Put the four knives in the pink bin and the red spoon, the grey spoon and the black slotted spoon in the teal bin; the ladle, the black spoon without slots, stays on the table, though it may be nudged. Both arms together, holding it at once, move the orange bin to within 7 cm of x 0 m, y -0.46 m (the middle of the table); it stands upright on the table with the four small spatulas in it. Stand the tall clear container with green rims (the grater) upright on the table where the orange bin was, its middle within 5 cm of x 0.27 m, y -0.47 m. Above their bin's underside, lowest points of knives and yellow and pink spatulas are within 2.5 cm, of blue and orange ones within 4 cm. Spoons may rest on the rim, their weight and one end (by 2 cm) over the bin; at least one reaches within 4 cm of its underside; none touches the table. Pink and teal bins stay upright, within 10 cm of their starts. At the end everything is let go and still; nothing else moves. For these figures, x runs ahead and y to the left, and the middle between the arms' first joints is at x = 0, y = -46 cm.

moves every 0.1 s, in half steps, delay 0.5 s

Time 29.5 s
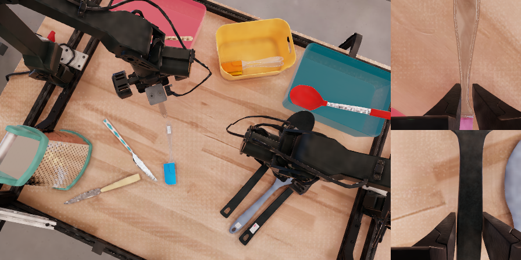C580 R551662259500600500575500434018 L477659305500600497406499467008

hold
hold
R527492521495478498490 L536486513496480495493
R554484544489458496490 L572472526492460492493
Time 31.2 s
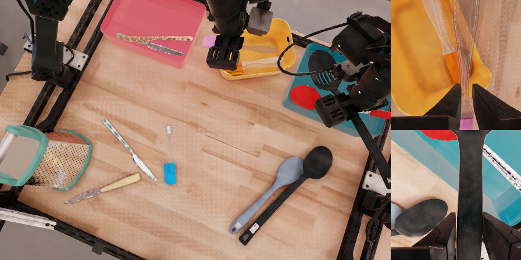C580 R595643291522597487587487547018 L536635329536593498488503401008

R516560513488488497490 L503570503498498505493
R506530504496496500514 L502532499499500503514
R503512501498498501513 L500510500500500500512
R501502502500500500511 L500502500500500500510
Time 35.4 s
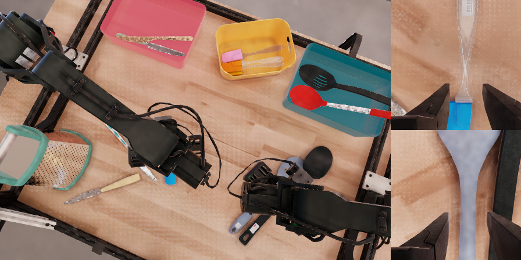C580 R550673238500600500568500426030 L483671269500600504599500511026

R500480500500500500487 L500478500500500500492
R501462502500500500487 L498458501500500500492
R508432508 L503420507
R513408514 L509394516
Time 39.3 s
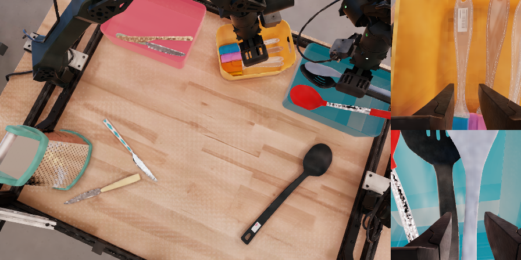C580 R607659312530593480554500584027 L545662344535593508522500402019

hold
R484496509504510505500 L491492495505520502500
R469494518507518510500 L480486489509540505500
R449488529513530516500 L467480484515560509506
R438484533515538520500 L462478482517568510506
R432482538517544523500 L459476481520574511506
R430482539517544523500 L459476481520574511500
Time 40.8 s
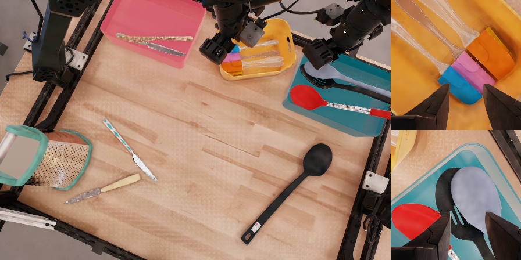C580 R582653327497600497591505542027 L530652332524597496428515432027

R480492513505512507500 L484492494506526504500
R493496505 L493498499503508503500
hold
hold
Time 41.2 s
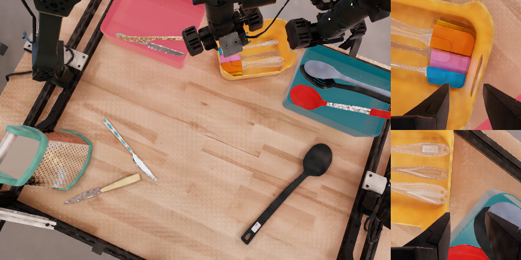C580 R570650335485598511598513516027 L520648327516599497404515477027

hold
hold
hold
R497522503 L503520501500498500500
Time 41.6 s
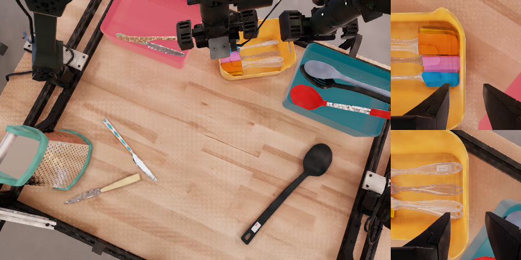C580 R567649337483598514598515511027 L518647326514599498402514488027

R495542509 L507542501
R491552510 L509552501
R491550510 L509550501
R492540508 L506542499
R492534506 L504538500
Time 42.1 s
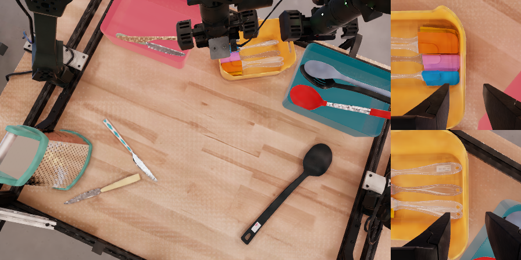C580 R567650337483598514598515511027 L518648326514599499402514488027

R495518504502498499474 L503522501498498501473
R499508503500500500474 L500510500498498501473
R500502500500500500485 L500500500500500500485
hold
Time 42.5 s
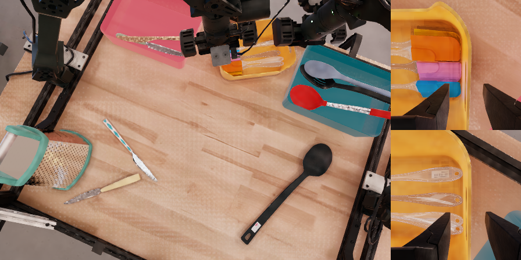C580 R566660339483598514598515512027 L519658326514599499402514488027

hold
hold
R493480483 L494478487
R487458469 L485458471
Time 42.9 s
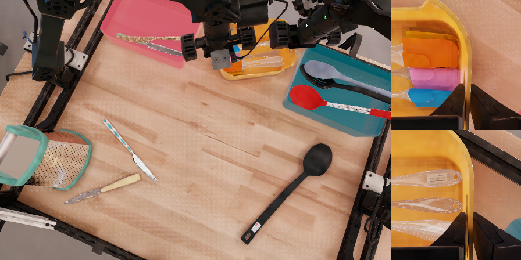C580 R566663339484598514598515512003 L519660326513599498402513487002

R472464445 L472462445
R462482427 L464482426
R457498416 L458498413
R456500414 L458500413
R456500414 L459498415497500499499
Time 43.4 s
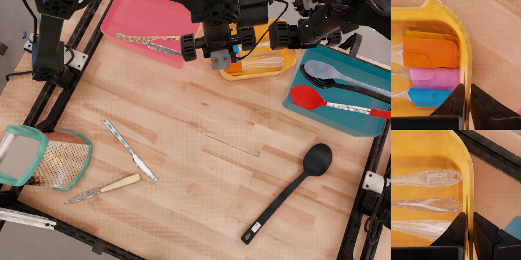C580 R564659337484598514598515511003 L518657324513599498402513487002

R456502414 L457500416
R456500414 L456500414
R456500414498500501499 L458498413
R457500416 L458498413
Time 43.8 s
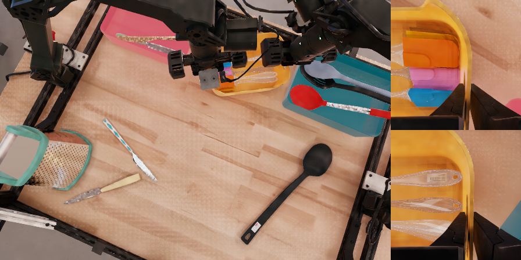C580 R556657321484598514598514512003 L510654308513599499402513487002

R459500415 L460498413
R459500415 L458500413
R457500416 L459500415
R464516431 L465516430
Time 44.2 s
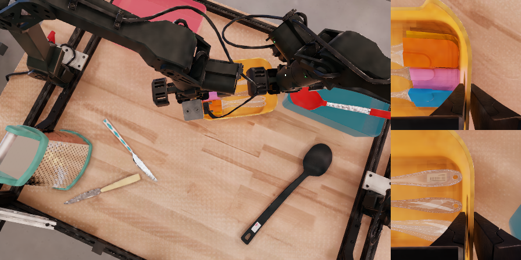C580 R547656304484598514598514512003 L501654291513599498402513487002

R469534444 L474532444
R486534473 L487532471
R494526492 L496524491
R501514502501500502523 L503512501498498501523
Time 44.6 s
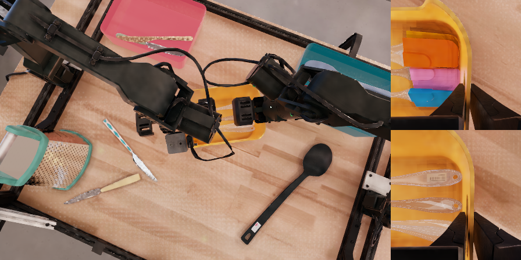C580 R539656287484598514598514512003 L493654274514599499402513487002

R501506502501500502523 L501506502500500500523
R501500502500500500517 L503500501500500500517
hold
hold
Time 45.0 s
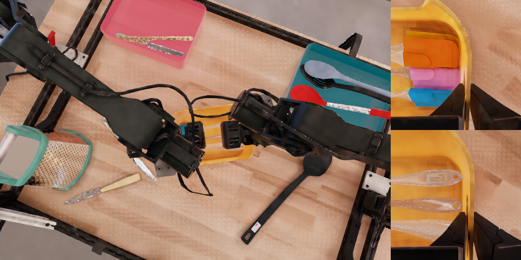C580 R535662279484598515598514512003 L489660266514599500402514487002

hold
hold
R504490498 L485466500496504500500
R506476498 L470432502491508499500
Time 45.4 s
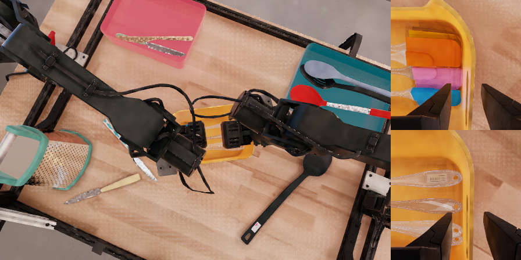C580 R535663279484598515598514512024 L490660266514599499402514487023

R510462493497500499500 L441408499482516499507
R513454490497500497500 L419404498477522501507
R523450488496500495500 L402410499470526502512
R528448484496500495500 L392420501466530502509
R536460478495500493500 L386426499465532500511
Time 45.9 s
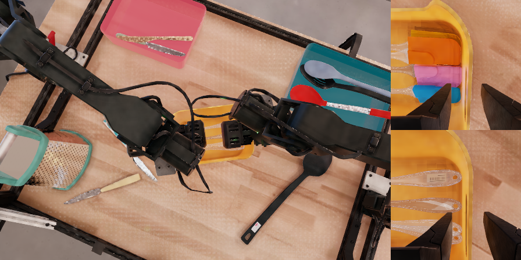C580 R536661279484598515598514512024 L487654267515599496402514489023

R545472474492500491500 L385426502465532500507
R551480471492502491500 L387424501466530502508
R550480470492502491500 L387426501466530502505
R551480471492502491500 L385426502467532499500
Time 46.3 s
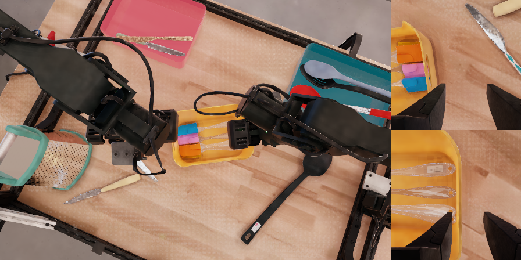C580 R539651277487598512599512511024 L468635267511596475401512503037

R550480470492500491500 L386424503467530499500
R549484472493500490500 L383426502466532502500
R544486475492500492500 L383428502463532501500
R533488481495502493500 L405472502472526501500
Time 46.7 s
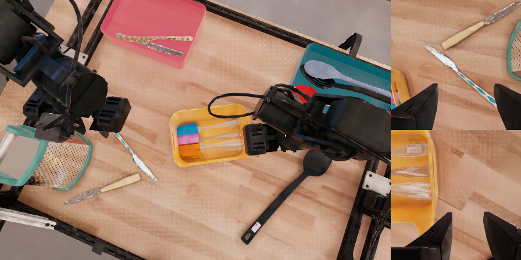C580 R549646271493599507599507511024 L445618268503587450403514520047

R524490485496502495500 L425512502478520501500
R512496493 L461520500487510501500
R506498498 L487506499
hold
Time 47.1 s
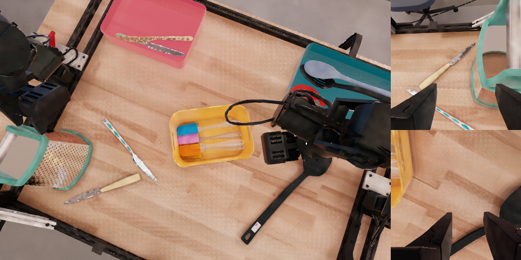C580 R558642266499600502600501510024 L422602269489572431409521536048

hold
hold
hold
L496516480501498502500
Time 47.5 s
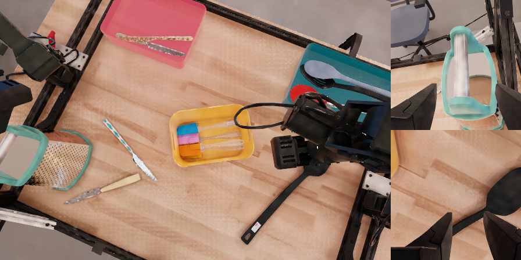C580 R561641264501600500600499509024 L412603270484564425412526541048

L493530459502498504500
L490538448500496504500
L490540446
L492534456501500502500
L494528466
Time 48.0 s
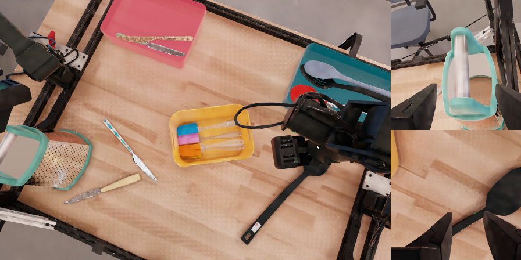C580 R561641264501600500600499509024 L411604269483564425413526542048

L497516484500500500460
L499508494501498502460
L500500500500500500464
L499502498500500500483
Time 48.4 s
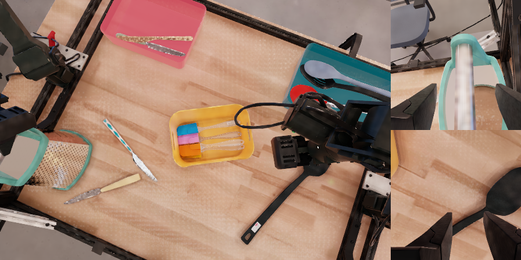C580 R561641264501600500600499509024 L410611259484564425411524539048

L501502497500500500483
L499502498501500502483
L500472500
L500440500
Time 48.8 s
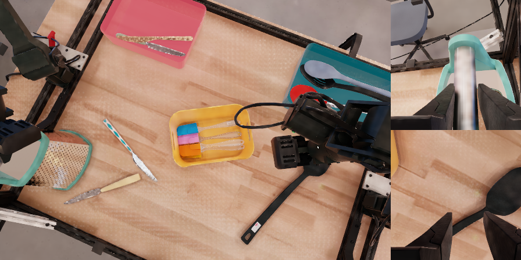C580 R561641264501600500600499509024 L410614257484565426411522540018

L498450501
L497482499
hold
hold
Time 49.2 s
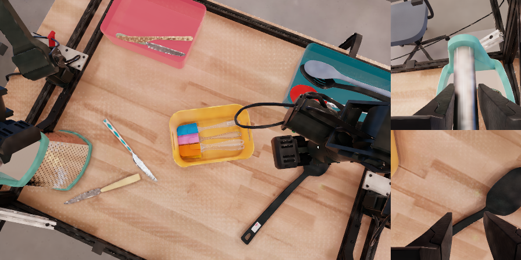C580 R561641264501600500600499509024 L410613256483566427411522540018

hold
hold
L525480513499492498490
L551464528499482498490
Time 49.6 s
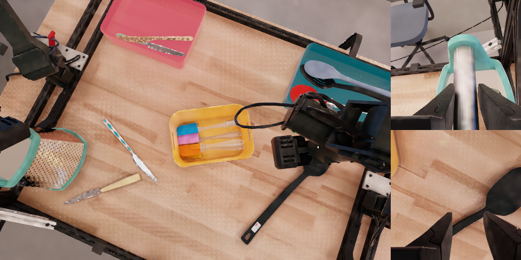C580 R561641264501600500600499509024 L410607257483566426411522540018

L573450543499476498490
L580450548500474500490
L588450551499470498490
L590456553500468500490
L593464554502468499490
L594468555502468499490
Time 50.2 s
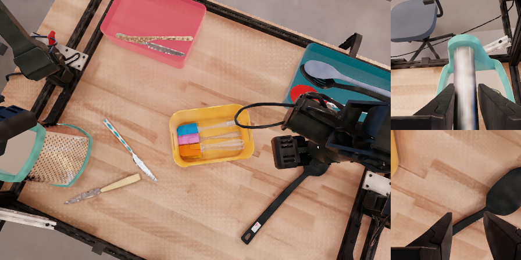C580 R561641264501600500600499509024 L419601261491565425407522530018

L595476555499468498490
L596482556500468500490
L599488558500468500490
L599494558500466500490
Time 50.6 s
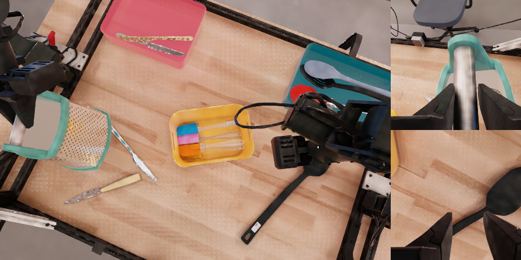C580 R561641264501600500600499509024 L438592271508565424403522509018

L597498558500466500490
L599496558499466498490
L599496558499466498490
L599496558499464498490
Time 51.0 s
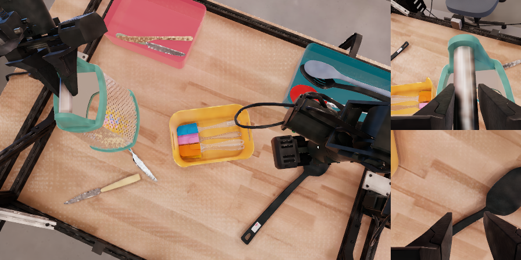C580 R561641264501600500600499509024 L458588283525565428403522487018

L599496558500464500490
L599496558500466500490
L598496560499466498490
L598498560499466498490
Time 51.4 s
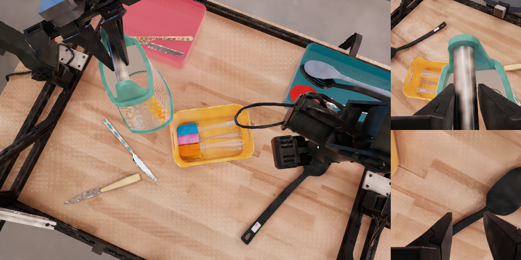C580 R561641264501600500600499509024 L478588294541565436409522464018

L596502556498468501490
L594506555500468500490
L588516553500470500490
L584522553499470498490
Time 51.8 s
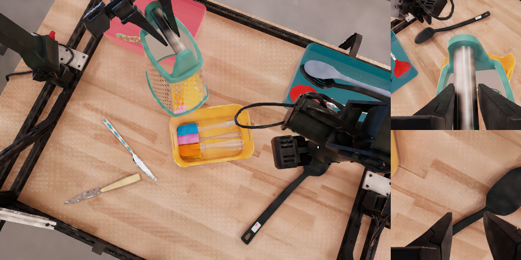C580 R561641264501600500600499509024 L499589306555565448420522444018

L579532547499474498490
L574538544499474498490
L568542541499478498490
L563548540500478500490
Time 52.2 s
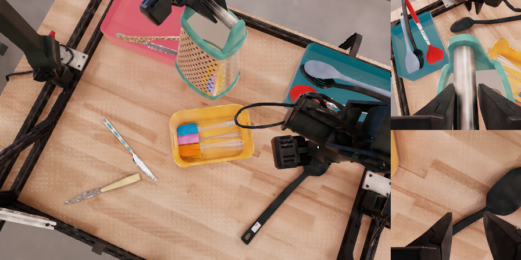C580 R561641264501600500600499509024 L518591317565566462435522427018

L556552533500480500490
L552552530500482500490
L535546520499488498490
L521540513499494498490
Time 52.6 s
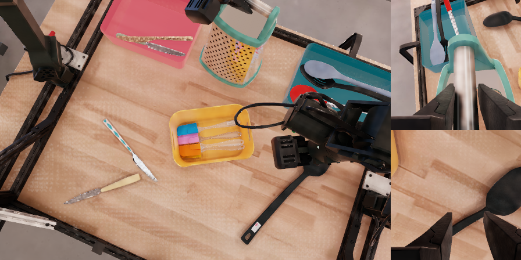C580 R561641264501600500600499509024 L533599326571565474449522417018

L509530505
L503524503
L500514500500500500531
L499506498500500500531
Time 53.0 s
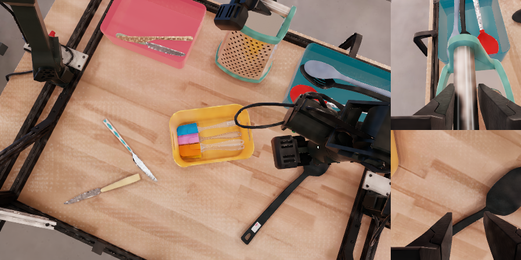C580 R561641264501600500600499509024 L543611332573566483459522412018

L498506501499498503526
L498504501499500503507
hold
hold
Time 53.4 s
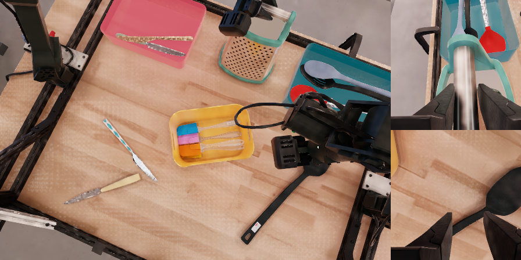C580 R561641264501600500600499509024 L544614333575564483460523411022

hold
hold
hold
L474478505
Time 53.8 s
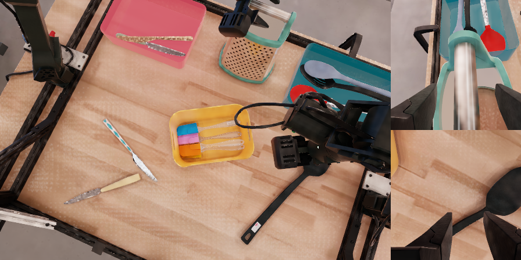C580 R561641264501600500600499509024 L544615333574565483460522411048

L447452508
L427442488498494505500
L422446462497488512500
L420492430495482519500
L417530418494478522500
L418552411492478523495
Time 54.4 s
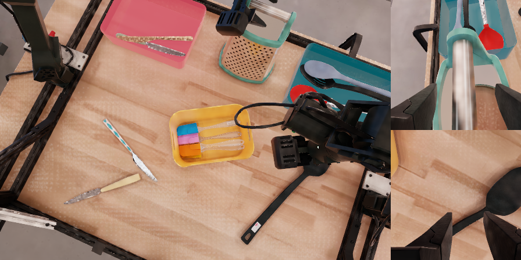C580 R561641264501600500600499509024 L539611334574565483460522411048

L417552414493476525495
L417552414493476525494
L417552414493476525500
L416552412492478523500
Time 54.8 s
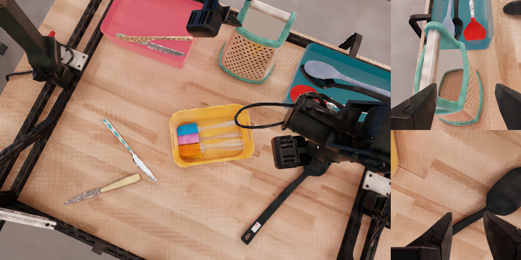C580 R561641264501600500600499509024 L524607322567573490468516407048

L416552412492478523500
L415552410492478523500
L416550412493476525500
L415550410493478525500
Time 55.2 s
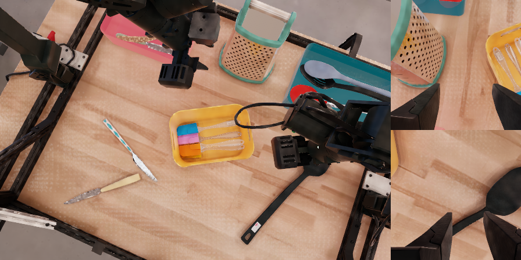C580 R561641264501600500600499509024 L508617305556583497481509402041

L415550410493478525500
L415550410493478525500
L415552408493478525500
L415550408493478525500
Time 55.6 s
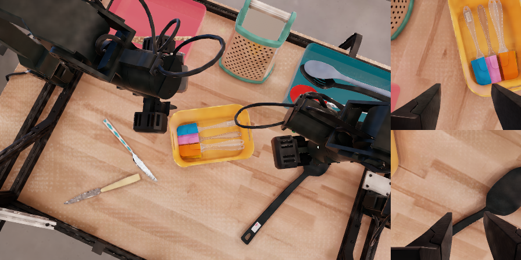C580 R561641264501600500600499509024 L491627288542591501496503400041

L416548408492478523500
L415548408493478525500
L416548408493478525500
L429540422494482522500
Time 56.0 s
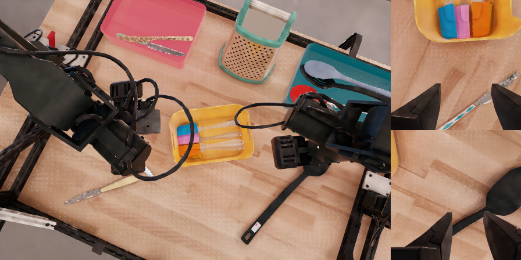C580 R561641264501600500600499509024 L474638271526596504511501401041

L441532434495484518500
L470516465497492508500
L489506490
hold
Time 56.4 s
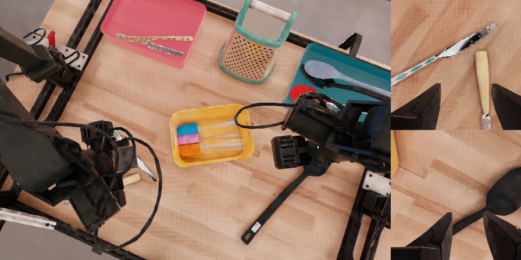C580 R561641264501600500600499509024 L457648254511599503526501403041

hold
hold
hold
L501536497
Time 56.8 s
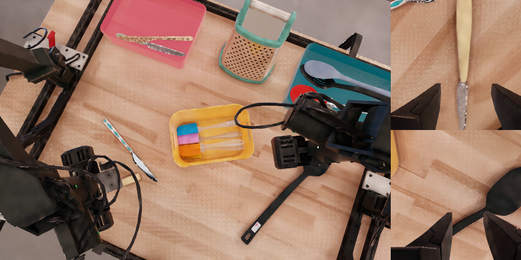C580 R561641264501600500600499509024 L450653246503600502533501406041

L504572494500498500500
L502588495
L502582495
L501558497
L502538499
L501516497498498501460
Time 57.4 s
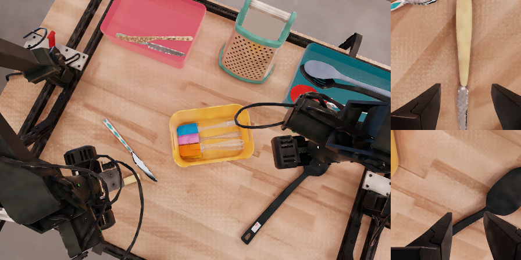C580 R561641264501600500600499509024 L450660246503600502533500406041

L500510500501498502460
L500502500500500500473
L500500500500500500487
L498482501500500500487
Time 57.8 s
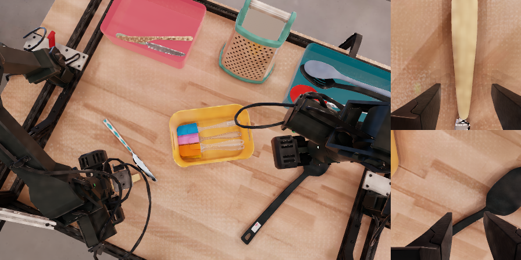C580 R561641264501600500600499509024 L450672246504600501533500406041

L498464501500500500487
L501430508
L503408518
L506414524
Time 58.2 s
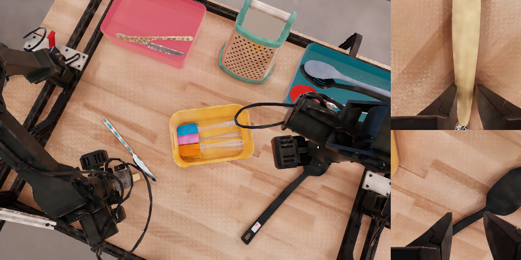C580 R561641264501600500600499509024 L450673246503600502534500406014

L507434527
L505466515
L500490504
hold
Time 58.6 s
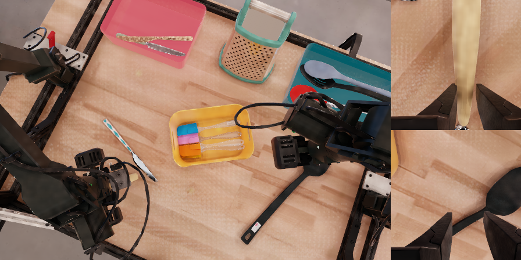C580 R561641264501600500600499509024 L451661247503600501534500406014

hold
hold
hold
L511498535501506502490
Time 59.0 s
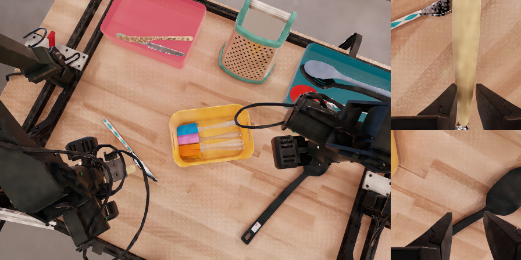C580 R561641264501600500600499509024 L451652251503600502534500406014

L523496568500510500490
L533496601502516499490
L537498617502520499490
L539498625502522499490
L538498628502522499490
L539496627502520499490
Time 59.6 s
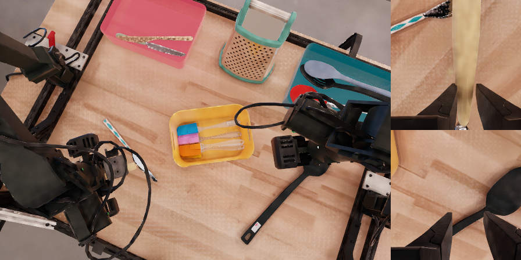C580 R561641264501600500600499509024 L454652257502600501531501405014

L539496625502520499490
L539496625503520501490
L539496627503520501490
L538494628502522499490
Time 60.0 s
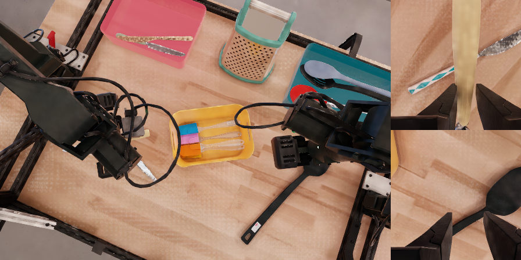C580 R561641264501600500600499509024 L461651280502600501518500402014

L539494625502522499490
L539494625502520499490
L539494625503520501490
L539498625503520501490
